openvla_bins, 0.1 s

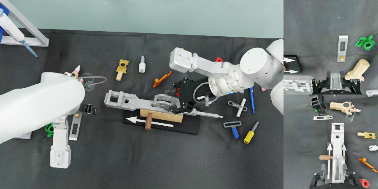R 75 14 906, -71 26 66, 11 -88 46, 38. L -166 44 951, 3 18 98, -99 -11 5, 22. Camera 955, 0 -45 -89

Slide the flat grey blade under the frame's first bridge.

128 128 128 128 128 128 138 125 128 129 128 128 128 78
